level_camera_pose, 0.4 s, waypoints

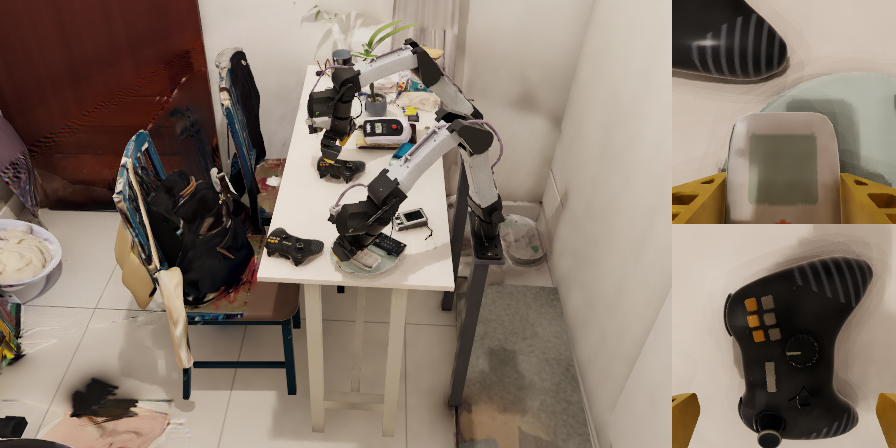R -6 1114 1661, -11 99 5, 35 -1 94, 92. L 21 1140 1247, -42 85 33, 64 1 77, 53. Camera 1203, 0 65 76, 100 1 0
R499778665489599505535499594092 L505785562458585533564501577053

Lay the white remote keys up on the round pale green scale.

R498778665489599505535499594093 L507788562460585535564499577030
